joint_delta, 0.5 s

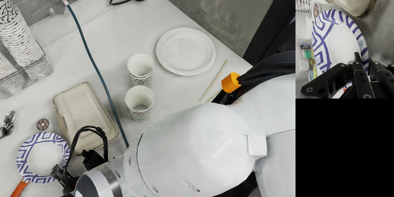R joints 48 50 3 -99 -123 141 57, 531 519 20, 83 19 -52, -51 -12 -85, 12. Camera 238 399 777, 37 -28 -89, -62 -78 -1

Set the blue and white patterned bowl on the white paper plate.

R468400517478672587306501
